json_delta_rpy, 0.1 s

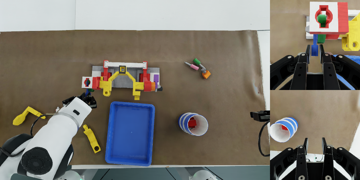R 430 -455 307, -1 0 -100, 9 -100 0, 36. L 512 218 217, 51 -3 -86, -3 -100 1, 22. Camera 459 2 858, 12 0 -99, -1 -100 0

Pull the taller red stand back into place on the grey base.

{"left": {"position": {"x": -3.8, "y": 0.5, "z": 5.3}, "rotation": {"roll": -0.1, "pitch": 0.2, "yaw": 0.1}, "grip": 0.26}}
